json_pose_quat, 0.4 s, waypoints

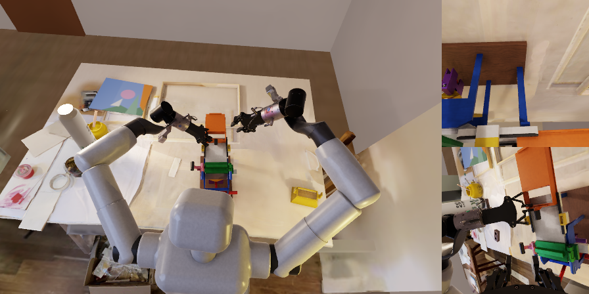R 463 -80 351, 15 68 -71, -16 -70 -70, 29. L 516 34 185, 6 -71 -70, 100 9 0, 7. Camera -195 -36 1152, 57 1 -82, 6 -100 3
{"right": {"position": [0.463, -0.080, 0.351], "rotation": [0.375, -0.920, 0.103, -0.041], "gripper": 0.029}, "left": {"position": [0.516, 0.034, 0.185], "rotation": [0.283, 0.623, 0.681, -0.261], "gripper": 0.007}}

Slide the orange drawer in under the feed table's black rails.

{"left": {"position": [0.510, 0.034, 0.185], "gripper": 0.000}}
